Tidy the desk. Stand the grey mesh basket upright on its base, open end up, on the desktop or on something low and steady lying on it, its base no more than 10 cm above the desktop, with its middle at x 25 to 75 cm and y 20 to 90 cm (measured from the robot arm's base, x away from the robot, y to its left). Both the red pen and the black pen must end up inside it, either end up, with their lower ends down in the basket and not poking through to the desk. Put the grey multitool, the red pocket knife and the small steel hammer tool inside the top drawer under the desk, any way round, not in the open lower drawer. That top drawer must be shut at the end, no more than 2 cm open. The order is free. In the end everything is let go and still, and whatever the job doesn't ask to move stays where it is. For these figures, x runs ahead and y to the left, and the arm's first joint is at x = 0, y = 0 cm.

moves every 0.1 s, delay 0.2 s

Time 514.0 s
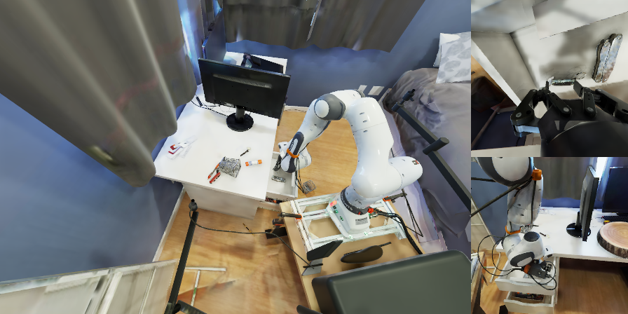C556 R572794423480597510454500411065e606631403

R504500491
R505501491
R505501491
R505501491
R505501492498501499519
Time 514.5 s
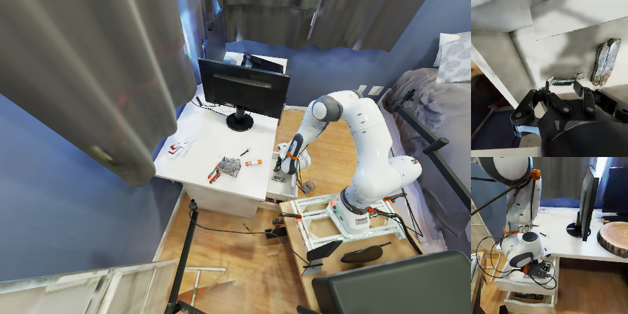C556 R571794422480597511457501410065e604632402

R505501492498501499519
R505501492498501499519
R504500494498501499513
R501498499
R499498502
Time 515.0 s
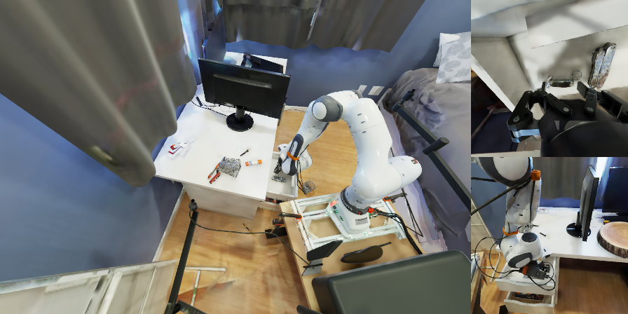C556 R573795420481598509457500410084e604632402

R499497503
R499497503
R499497503
R499497503
R499498503
R499498502
R499475501
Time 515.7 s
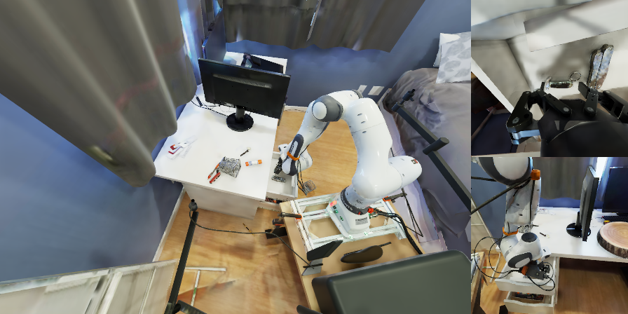C556 R573794420481598509456500410083e605630402

R500452500
R500431498
R502416494
R500411490499499501500
R499411486
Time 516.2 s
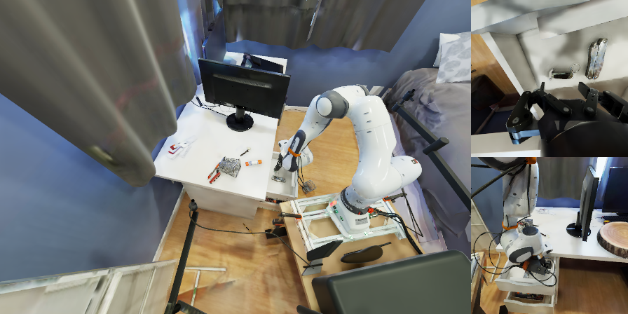C556 R571778423481598510456501410083e608616396

R489417482500498503500
R480423479501498505500
R469431476502497507500
R462437475503496508500
R462450478503496508495
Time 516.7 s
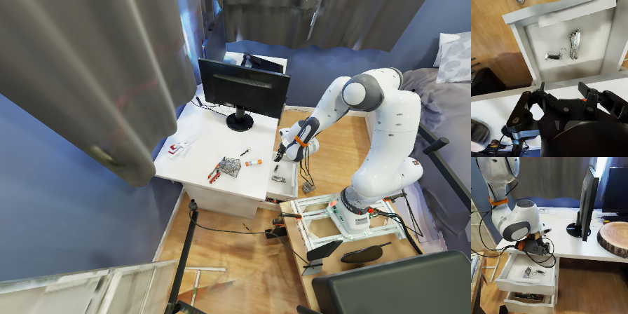C556 R563752420476597511457499410083e613595383

R463462480503496507495
R466471483503497507500
R463480484503497507486
R460485486503497509486
R456489487504497510488
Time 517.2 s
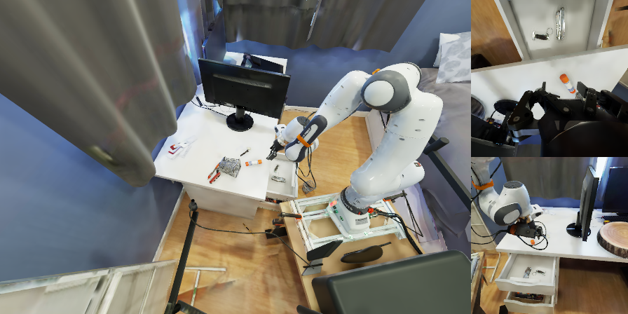C556 R546737412467594512462498408072e615587373

R465493491503498508500
R461497490503498509486
R455500491503498510486
R449501491503498511488
R455503493503498509500
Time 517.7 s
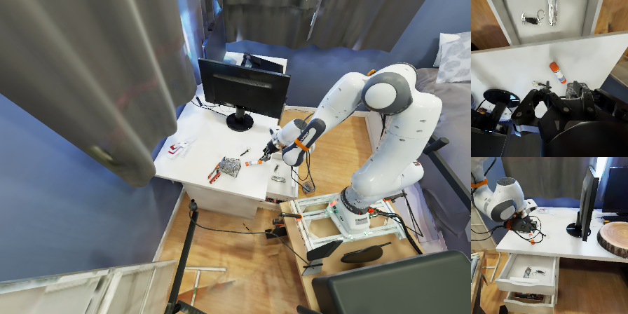C556 R536734407460591514465499406053e612587372

R459504495503499508486
R464505498503500508486
R468504500503500507488
R472505501502500506500
R476505502502500506500
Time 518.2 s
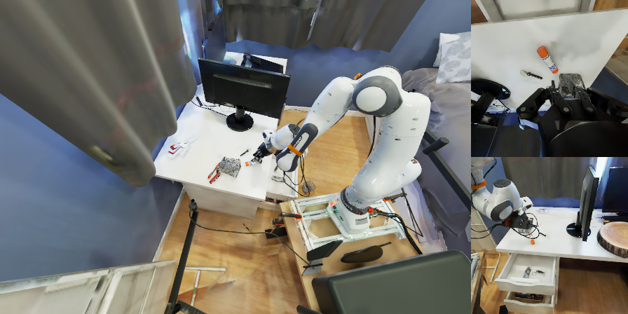C556 R523733403453587514468498405036e607591374

R479504503502500505500
R482504504502500505500
R483504503502500505500
R483503503503500505500
R482503502503500505500
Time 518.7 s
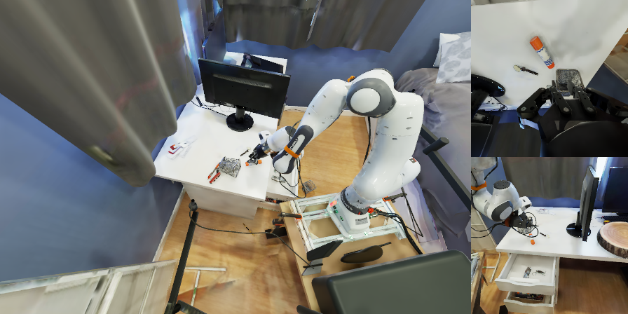C556 R517734401450585514469498405036e604593375

R484503503503500504500
R488504504502501503500
R491504506502501503500
R493504507502501503500
R494503507502501503500
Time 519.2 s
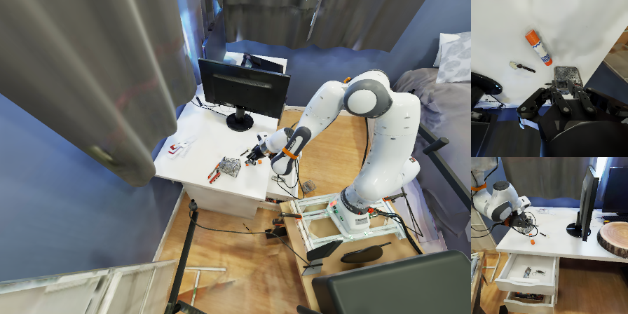C556 R515734400448584514470498405036e602594376

R494503506502501503500
R495504505
R496504503
R497502502
R498500501
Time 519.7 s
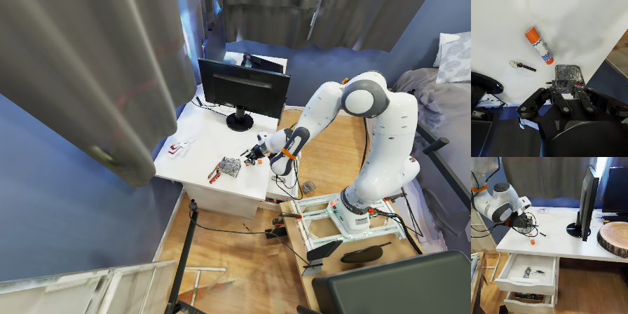C556 R513735402446583516468498405036e601596377

hold
hold
R501498500
R502499500
R502499500
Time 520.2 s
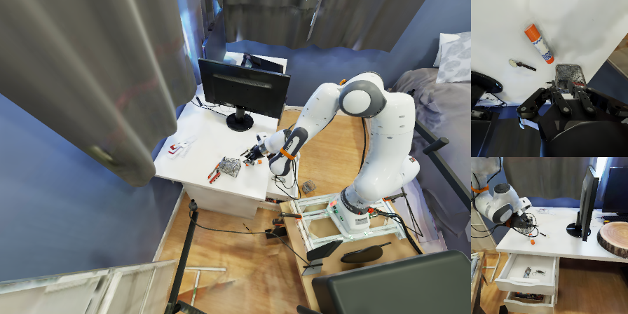C556 R513735402446583516469499405036e601597378

R502499500
R502499500
R501498499
R501498499
R501498499
R501498499
R501498499
R501498499
R501499499
R502499499
R502500499
R502500499
R502500499
R494507502
R486514506
R481520507
R476525508
R476529508
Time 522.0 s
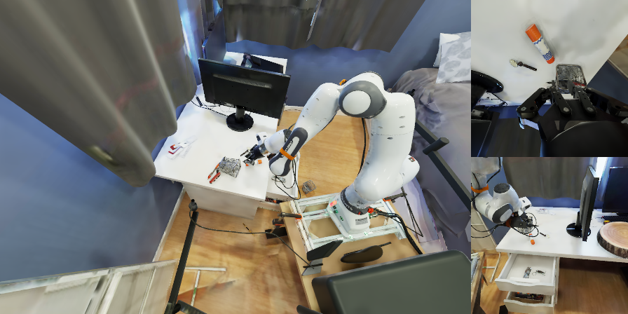C556 R512735403446583517469500405036e599598378

R477532508
R479532508
R481530508
R483527507
R486522506
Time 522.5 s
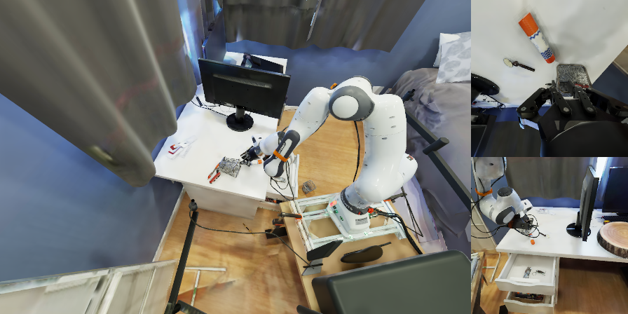C556 R507742404447583517469499405036e594603379

R487520506
R488519506
R488519506
R488519505
R488519505
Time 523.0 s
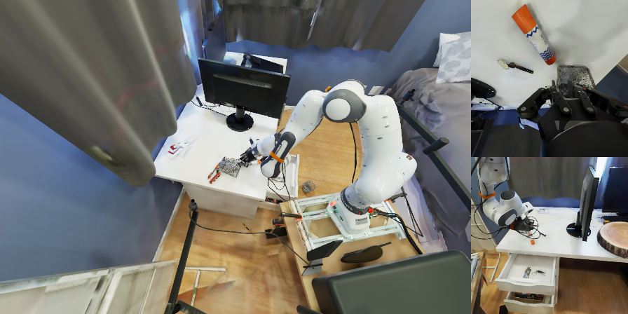C556 R504745405447583516469499405036e592607381

R489517505
R491515505
R492513505
R493512504
R494511504500500500466
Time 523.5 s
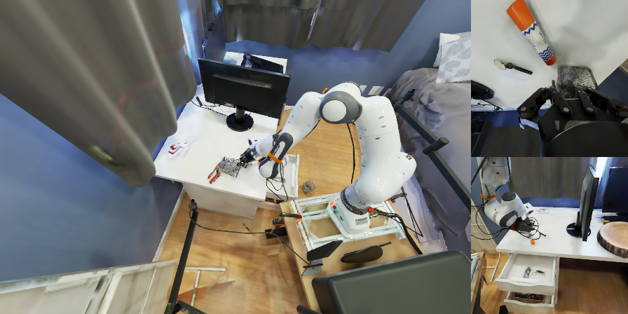C556 R503747405447583516469499405036e590609381

R494511504500500500466
R495510503500500500468
R496508502500500501478
R497505501500500501487
R499501501
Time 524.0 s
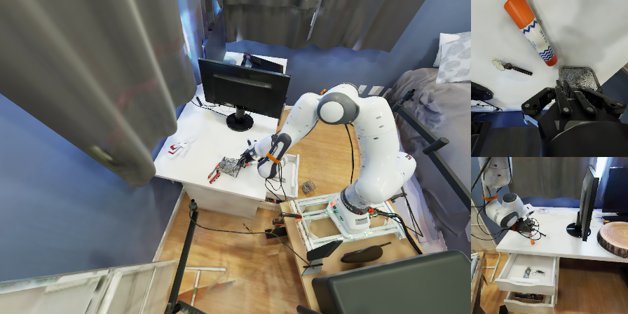C556 R502750406447583516469499405006e589611382

hold
R501501498
R501501498
R501501498
R501501498
R501501498
R501501498
R501501498
R501501498
R501501498
R502501498
R502501498
R502501498
R502501498
R504488496494503494495
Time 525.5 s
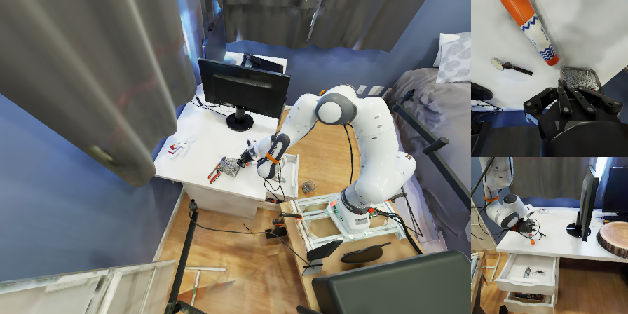C556 R501750406446583517469499405005e589610381

R506475494489506489495
R509471491485509484495
R510467489482511482495
R512466488482512482495
R512467490482513482495
R511468492483514482495
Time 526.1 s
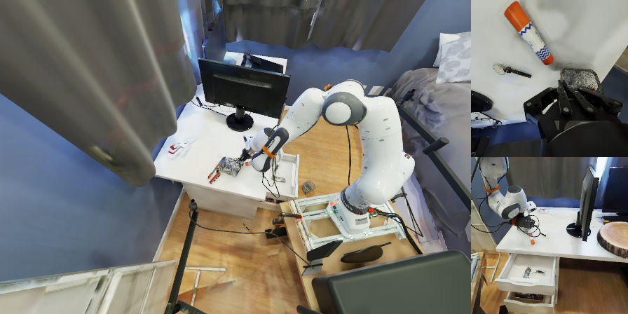C556 R503746403464593504460488409005e590602374

R510469494483514482495
R509471493483514482495
R508472493483515482495
R508474494484515482495
R508476494484514482495
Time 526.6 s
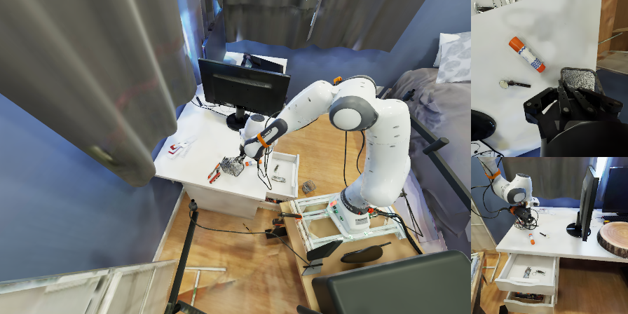C556 R506741400483598487447480418005e589597367

R508478494484514482495
R507480495484514481495
R505484495484514481495
R503487496484514481495
R502490495483514481495
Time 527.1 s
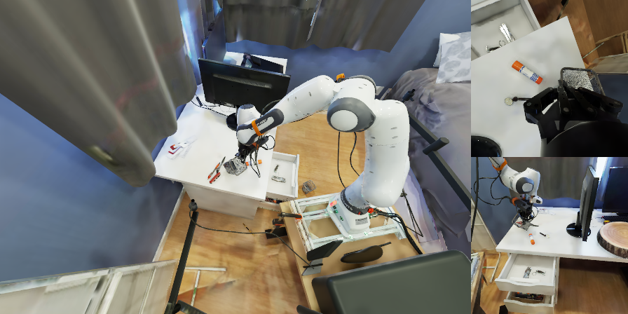C556 R511735397501595468432477431005e588599368

R502490495483514481495
R501491496483515480495
R501490497483515480495
R501491497483515480495
R501491498483514480495
